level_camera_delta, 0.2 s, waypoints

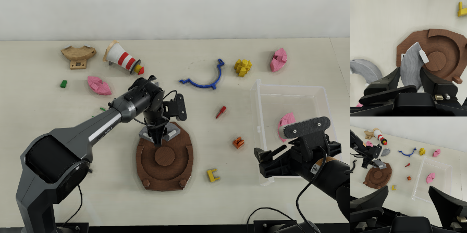R 232 551 181, -17 79 59, 96 -1 28, 98. L -50 759 312, 6 100 2, 10 1 -99, 46. Camera 834, 0 91 42, 100 0 0

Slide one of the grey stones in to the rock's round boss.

R500500500500500500500 L511506494499505498489
